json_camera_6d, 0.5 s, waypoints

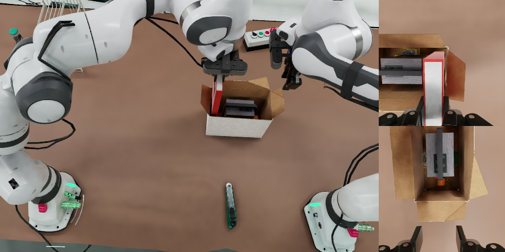R 327 -150 932, 0 43 90, 7 -90 43, 46. L 102 -165 940, -2 43 90, -100 -6 1, 23. Camera 1110, 1 -43 -90
{"right": {"position": [0.327, -0.150, 0.932], "rotation": [-0.997, -0.065, 0.029, 0.071, -0.902, 0.425], "gripper": 0.046}, "left": {"position": [0.102, -0.165, 0.940], "rotation": [-0.057, 0.899, -0.434, -0.998, -0.058, 0.011], "gripper": 0.023}}

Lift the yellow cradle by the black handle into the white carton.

{"right": {"position": [0.327, -0.150, 0.932], "rotation": [-0.997, -0.065, 0.028, 0.071, -0.902, 0.426], "gripper": 0.046}, "left": {"position": [0.100, -0.113, 1.050], "rotation": [-0.059, 0.895, -0.441, -0.998, -0.064, 0.004], "gripper": 0.000}}
